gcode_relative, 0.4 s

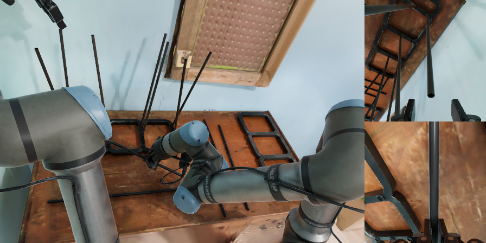R 481 42 107, 34 32 -88, -91 36 -22, 11. L 738 337 490, 23 -37 -90, 85 53 0, 46. Camera -110 198 920, 67 -28 -69, -20 -96 20

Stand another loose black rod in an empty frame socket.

T1 G91 G1 X4.2 Y-3.6 Z14.1 A5.0 B-4.0 C-3.8 S0.3
T2 G91 G1 X-8.2 Y-12.4 Z2.1 A0.0 B0.0 C0.0 S46.4
